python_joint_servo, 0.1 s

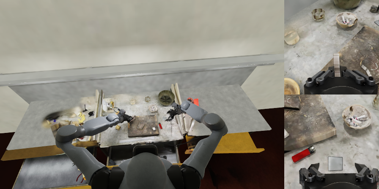R joints -143 -49 72 66 69 -6 -47, 591 -232 37, 17 48 -86, 95 -32 1, 88. L joints 147 40 -88 -97 -89 20 -2, 574 104 78, 45 -48 -75, -72 -69 0, 14. Camera -89 4 1258, 63 0 -78, -3 -100 -2
right.servo_j([-2.494, -0.856, 1.264, 1.153, 1.207, -0.096, -0.821])
right.gripper.move(0.088)
left.servo_j([2.559, 0.700, -1.532, -1.692, -1.555, 0.345, -0.040])
left.gripper.move(0.014)

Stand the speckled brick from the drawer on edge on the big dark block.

right.servo_j([-2.497, -0.858, 1.264, 1.152, 1.208, -0.095, -0.820])
right.gripper.move(0.089)
left.servo_j([2.563, 0.705, -1.532, -1.689, -1.555, 0.342, -0.041])
left.gripper.move(0.000)
